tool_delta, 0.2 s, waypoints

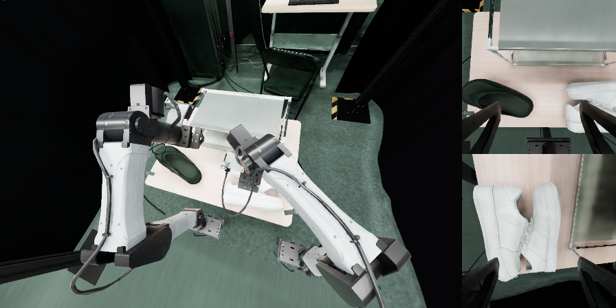R 9 506 175, -9 98 18, 27 -15 95, 97. L -203 402 282, 13 87 47, 97 -1 -26, 97. Camera 717, -11 89 45, 99 13 0

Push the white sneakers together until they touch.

R485500477499499500501 L500500500500500500501
